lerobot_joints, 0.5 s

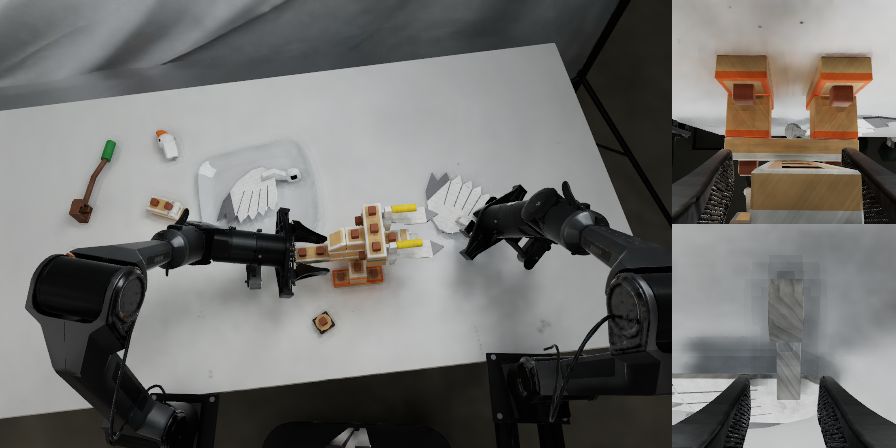R joints -5 91 -34 39 22 98, 291 -269 45, 36 23 -90, -66 74 -8, 36. L joints -10 113 -45 -87 57 -34, 258 28 70, -3 -86 -50, 100 -3 -2, 55. Camera -20 -13 840, 40 1 -92, -11 -99 -6
{"right_j1.pos": -5.0, "right_j2.pos": 91.1, "right_j3.pos": -33.6, "right_j4.pos": 39.4, "right_j5.pos": 22.5, "right_j6.pos": 98.0, "right_grip.pos": 36, "left_j1.pos": -10.1, "left_j2.pos": 113.1, "left_j3.pos": -44.7, "left_j4.pos": -87.4, "left_j5.pos": 56.8, "left_j6.pos": -33.6, "left_grip.pos": 55}

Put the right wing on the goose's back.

{"right_j1.pos": -4.5, "right_j2.pos": 91.5, "right_j3.pos": -33.3, "right_j4.pos": 39.1, "right_j5.pos": 21.8, "right_j6.pos": 98.0, "right_grip.pos": 0, "left_j1.pos": -10.1, "left_j2.pos": 113.1, "left_j3.pos": -45.7, "left_j4.pos": -87.2, "left_j5.pos": 56.9, "left_j6.pos": -33.0, "left_grip.pos": 15}
